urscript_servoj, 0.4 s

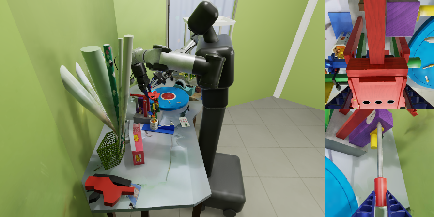R joints -40 -82 67 -114 -15 -1 -95, 413 -165 173, 52 68 -52, 72 -2 69, 16. L joints -106 24 -96 -49 125 88 45, 379 21 213, -27 0 -96, 0 -100 0, 66. Camera 58 1124 886, 17 -81 -57, -98 -20 0
servoj([-0.6961, -1.4390, 1.1623, -1.9828, -0.2569, -0.0201, -1.6498]) # right
rq_move(216) # right
servoj([-1.8453, 0.4220, -1.6835, -0.8589, 2.1806, 1.5317, 0.7909]) # left
rq_move(92) # left

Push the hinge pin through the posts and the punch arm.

servoj([-0.6687, -1.4441, 1.1538, -2.0064, -0.3477, -0.0426, -1.7885]) # right
rq_move(255) # right
rq_move(193) # left
